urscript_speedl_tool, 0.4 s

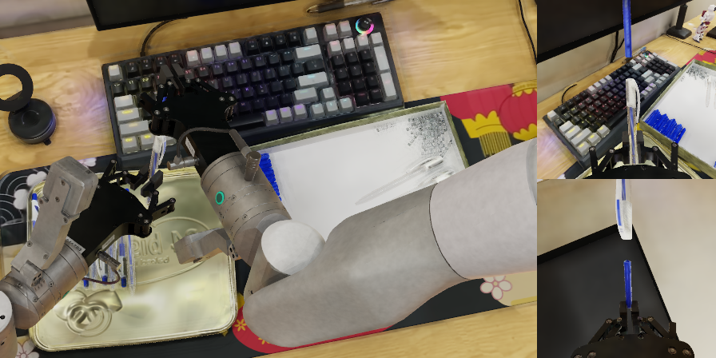R -99 804 393, -44 27 86, -87 -35 -34, 5. L -137 944 334, 55 34 76, 82 -6 -57, 8. Camera 1075, 0 94 33, 100 0 0

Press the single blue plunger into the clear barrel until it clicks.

speedl(in_tool([0.020, 0.006, 0.001, -0.01, 0.00, -0.01]), a=5) # right
rq_move(255) # right
speedl(in_tool([0.000, 0.000, 0.000, 0.00, 0.00, 0.00]), a=5) # left
rq_move(255) # left
